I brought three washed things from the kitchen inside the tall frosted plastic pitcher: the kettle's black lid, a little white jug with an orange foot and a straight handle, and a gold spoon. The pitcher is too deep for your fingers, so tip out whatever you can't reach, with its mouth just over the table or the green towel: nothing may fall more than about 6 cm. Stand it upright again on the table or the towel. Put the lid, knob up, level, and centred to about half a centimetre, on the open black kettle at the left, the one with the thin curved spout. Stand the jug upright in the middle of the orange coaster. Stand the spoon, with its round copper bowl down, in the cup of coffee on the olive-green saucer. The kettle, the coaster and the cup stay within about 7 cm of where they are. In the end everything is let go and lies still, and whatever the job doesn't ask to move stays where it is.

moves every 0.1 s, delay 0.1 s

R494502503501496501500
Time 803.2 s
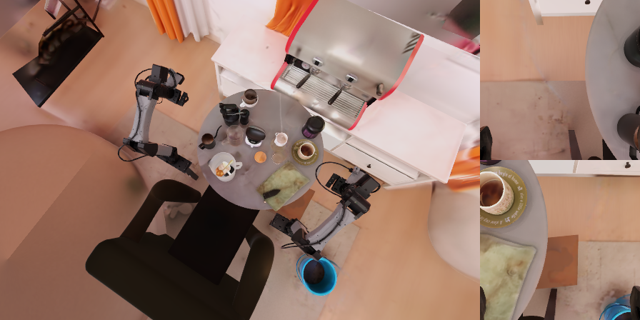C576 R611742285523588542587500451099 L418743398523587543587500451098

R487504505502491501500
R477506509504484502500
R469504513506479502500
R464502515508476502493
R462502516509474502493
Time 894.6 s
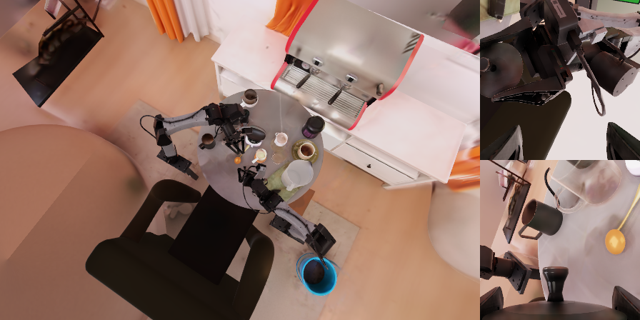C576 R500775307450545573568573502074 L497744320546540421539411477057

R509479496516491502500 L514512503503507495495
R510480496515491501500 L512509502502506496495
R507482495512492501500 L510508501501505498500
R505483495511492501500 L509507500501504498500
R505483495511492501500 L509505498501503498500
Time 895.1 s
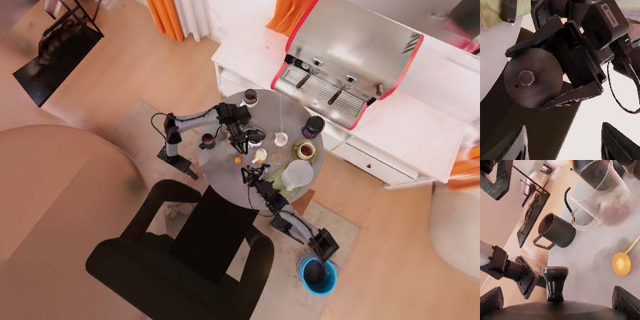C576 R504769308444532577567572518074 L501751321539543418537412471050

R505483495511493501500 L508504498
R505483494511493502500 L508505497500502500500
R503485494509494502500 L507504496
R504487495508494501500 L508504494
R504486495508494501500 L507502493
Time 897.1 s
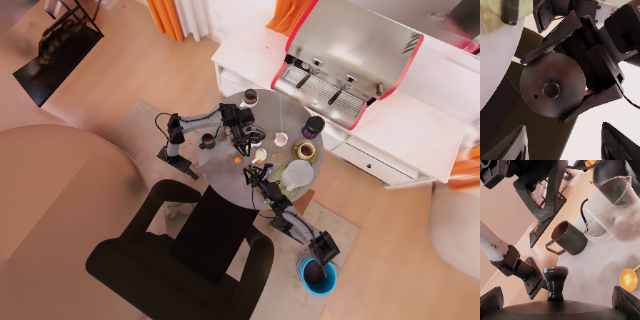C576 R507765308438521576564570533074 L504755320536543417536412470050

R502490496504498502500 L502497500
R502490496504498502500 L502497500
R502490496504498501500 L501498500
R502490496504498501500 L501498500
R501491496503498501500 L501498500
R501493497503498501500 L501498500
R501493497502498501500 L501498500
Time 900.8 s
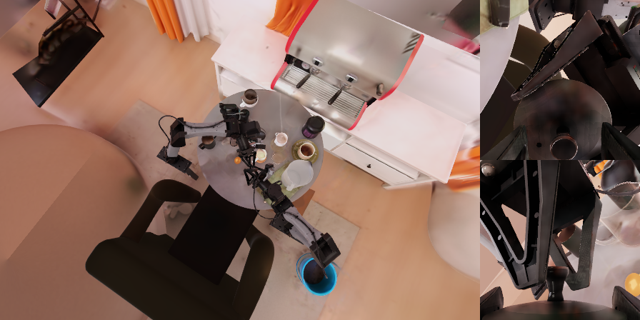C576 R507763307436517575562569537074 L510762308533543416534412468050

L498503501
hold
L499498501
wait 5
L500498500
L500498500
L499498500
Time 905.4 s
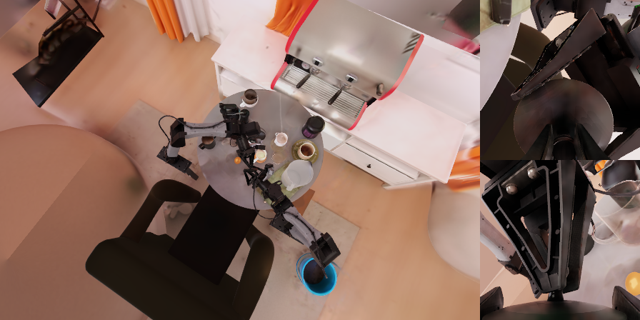C576 R507763306435517574562569538074 L510762307533544416535412468015

hold
hold
hold
hold
R501500500499501500524
R500500500499501500524
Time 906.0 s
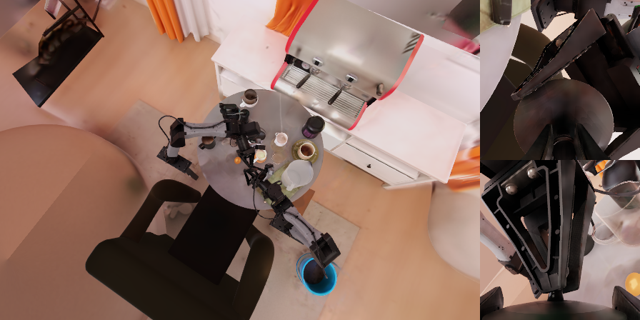C576 R507763306435517574562569538079 L510762307533545417535412467015

R500501500499500500514 L500498500
R500503500 L500497499
R499503500 L500497499
R498503500 L500496499
R498503500 L500497499
R498503500 L500497499
R498503500 L500497499
R498504500 L500497499
R498503500 L500497499
R498503500 L500497499
R498503500 L500497499
R498503500 L500497499
R498503500 L500498499
R498503500 L500498499
R498503500 L500498499
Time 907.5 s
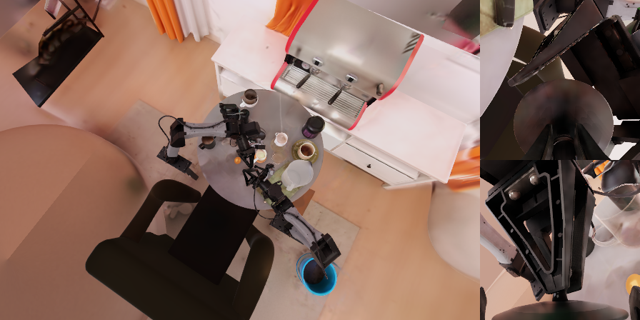C576 R507762306436516575561570537097 L510762307533546418535413466015

R499502500 L500498499
L500498499
L499498499
hold
hold
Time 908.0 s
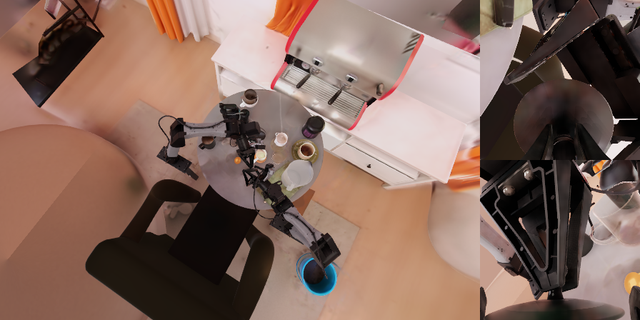C576 R507763306436517575562570536097 L510762307533545417535413466015

hold
R504498494
R509497488
R515492481
R520493476
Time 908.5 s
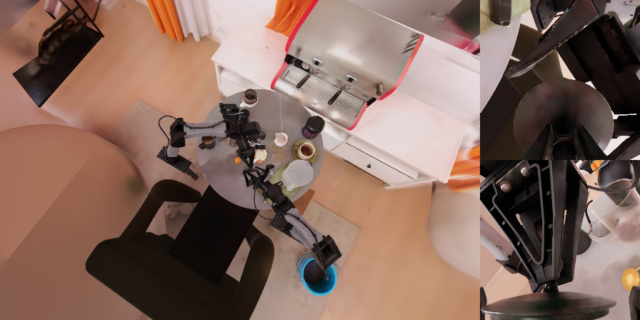C576 R508762305436518575562570536097 L510761307533544417534412467015

R521501476 L492504505504499501500
R519508477 L485508511509499502500
R514511483 L474513517516498502500
R510512488 L469520523521497502500
R506515493 L477522522518497502500
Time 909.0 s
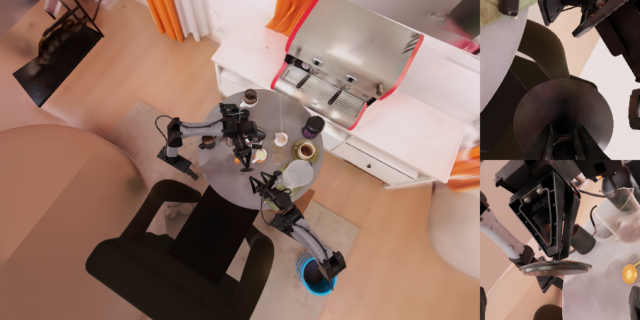C576 R515756297436515575560570538097 L504761308532550420536415461015

R504517495498500498500 L477525524520497502500
R503517497498500497500 L472530526522497504500
R502517497498500497500 L473528524520497505500
R502516498498500498500 L472526526521497504500
R502516498 L469528528523497505500
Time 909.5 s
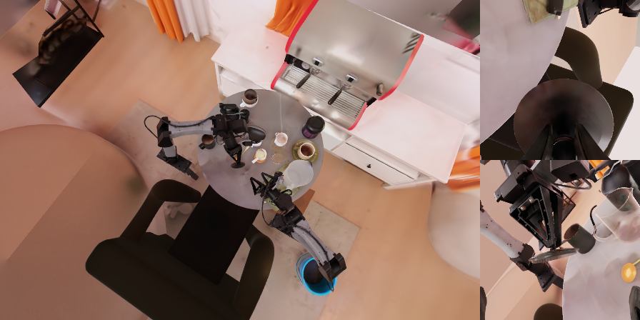C576 R516756296436515575560570538097 L493764315533566433537425444015

R502516498498500498500 L472527526520497506500
R502516498498500498500 L472527528522496506500
R502515498 L468529530523496506500
R502515498498500498500 L471527527520496506500
R502515498 L469526529522496506500
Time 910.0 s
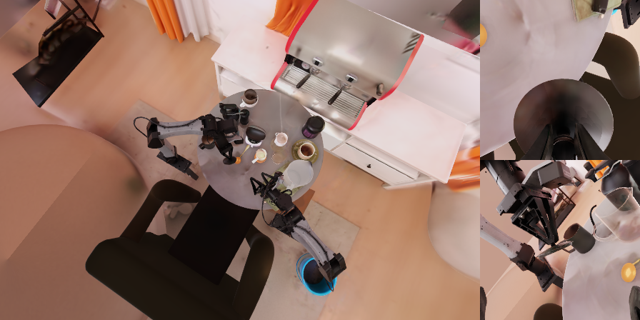C576 R516756296436515575560570538097 L483769321533579449539439431015

R502515498 L466528530523496507500
R502515498 L470526528521496507500
R502515498 L469525529522496507500
R502512498 L465527531524496508500
R501506499 L469526528521496508500
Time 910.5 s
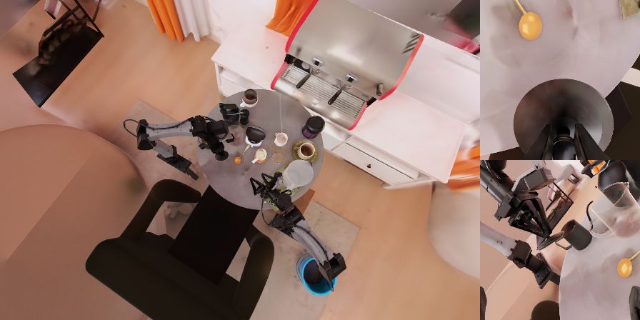C576 R516759295436517575561570537097 L470774329533590470543458420015

L469524529522496508500
L469524529521496508500
L469524528521496508500
L478519522516497507500
L481518520515498507500
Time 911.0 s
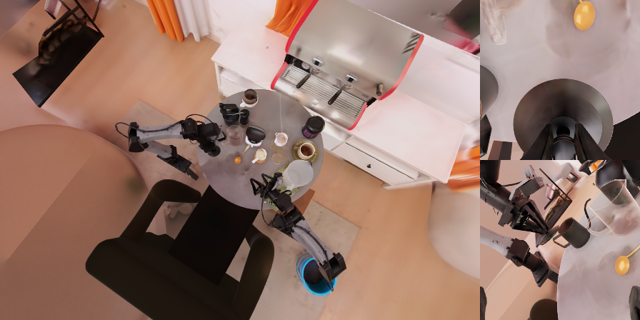C576 R516760295436518575562570536097 L459778336531595490547476415015

L482518518514498507500
L481517517513498506500
L484515516512498506500
L486515515511498506500
L488515513510498506500
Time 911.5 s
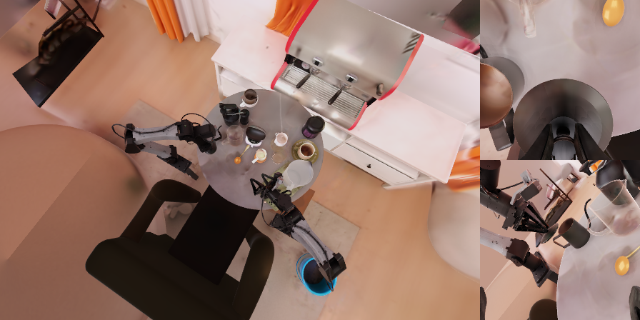C576 R516760295436517575562570537097 L455780340529596500548485414015

L488514512510498506500
L488513512510498505500
L488513513509498505500
L490513512508498505500
L493512510507498505500
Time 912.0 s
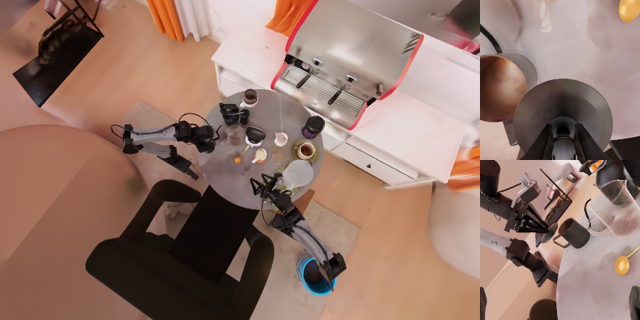C576 R516760295436517575562570537097 L451781342528596507549492413015

L495512509506498505500
L495511509506499505500
L495511508505499505500
L495511508505499505500
L495511508505499505500
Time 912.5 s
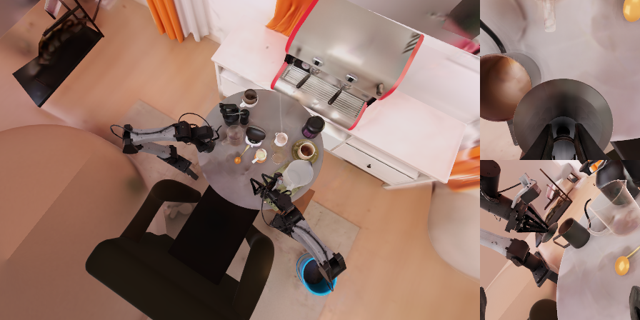C576 R516760295436517575562570537097 L451781342528596508549493413015

L495511508505498505500
L495511508505498505500
L495511508505498505500
L495511507505498505500
L495511507505498505500
L496509506504498504500
L497509506503498503500
L497509505503498503500
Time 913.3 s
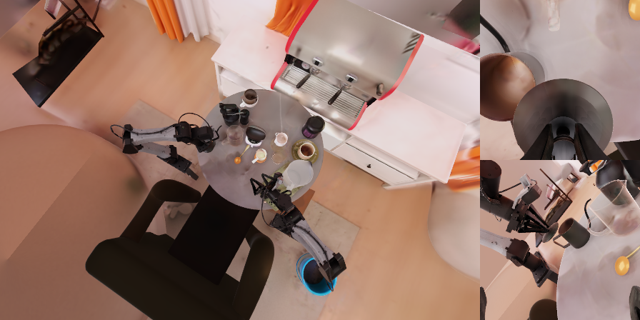C576 R516760295436517575562570537097 L450782343527596510549495413015

L497508505503498503500
L497507505503498503500
L497507505503498503500
L498507505503498503500
L497507505503499503500
L497507505503498503500
L498507505503498503500
L497507505503499503500
L498507505503499503500
L498507505503498503500
L496509513503498503500
L495511521502499503500
L494513530502499503500
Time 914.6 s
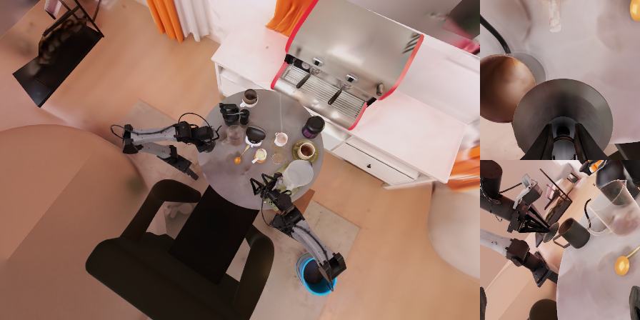C576 R516760295436517575562570537097 L450783344527596511550496413015

L493514530501501504500
L494514523500502504500
L495517517500503504500
L496519514499503504500
L495519512499503505500
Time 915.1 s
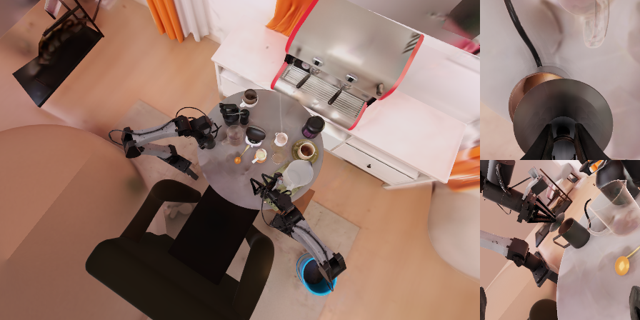C576 R516760295436517575562570537097 L449784355528595513552497414015

L495517510499502505500
L496517507499502504500
L496518505499501504500
L496520503498500505500
L496518502498500505500
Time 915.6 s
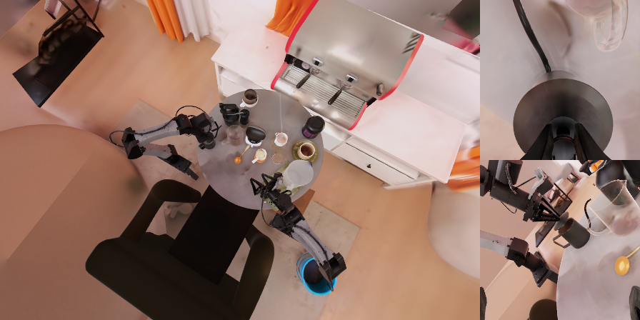C576 R516760295436517575562570537097 L449787358528595513550498413015

L496516502498499504500
L496515502499499504500
L496514502499499504500
L496513501499499504500
L496511501499499504500
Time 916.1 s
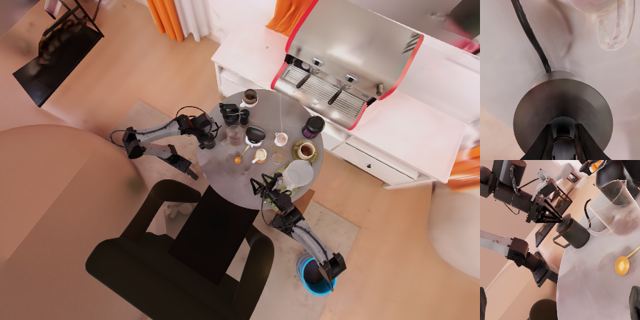C576 R516760295436517575562570537097 L449789359527595513549497413015

L496511501499499504500
L496511502499499504500
L496511502499499504500
L496511501499499504500
L496511501499499504500
L496511501499499504500
L496511501499499504500
L496511502499499504500
L496509502499499503500
L498505502
L498503502
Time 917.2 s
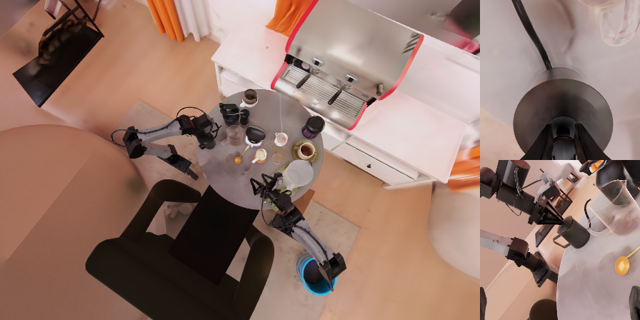C576 R516760295436517575562570537097 L448791358525596512550498413015

L499503501
L499503501
L499503501
L498503501
L498503501
L499502501
L499502501
L499502501
L499502501
L499502501
L499502501
L499502502
L499502503500499502500
L499501502
hold
L500500501
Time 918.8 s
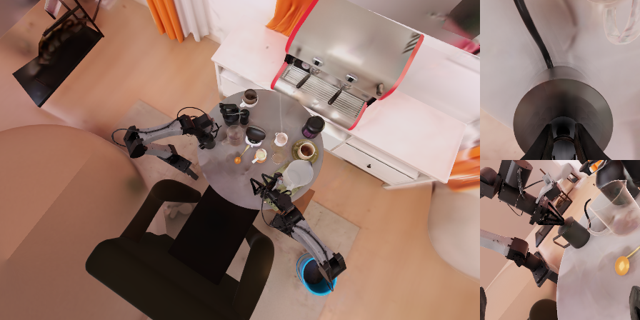C576 R516760295436517575562570537097 L448793359524597511550498413015

L500501500500500499500
L500501500500500499535
L499501499500500500535
L499500499500500500517
hold
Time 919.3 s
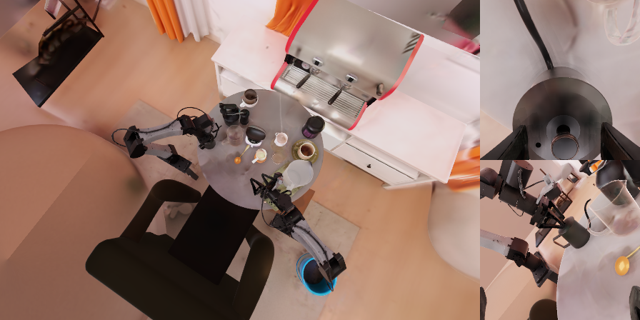C576 R516760295436517575562570537097 L448793359524596511550498414049

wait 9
R498505506497503498500 L498490499
R496511512494505495500 L496482499
R493516520491509493495 L495468498
R491516526489511492495 L500454500502500496500
R494503521493510495492 L504461503503500495500
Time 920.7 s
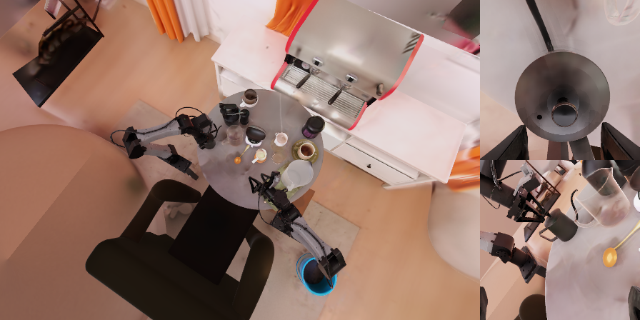C576 R515766297439525575566568531096 L444791357520598509550498414049

R494502524493512495492 L504463503503500496500
R492504528491514494492 L500464500
R489513534488516491492 L502465501502500497500
R490516535488517490492 L504471503502500496500
R489514536488517491492 L503482502
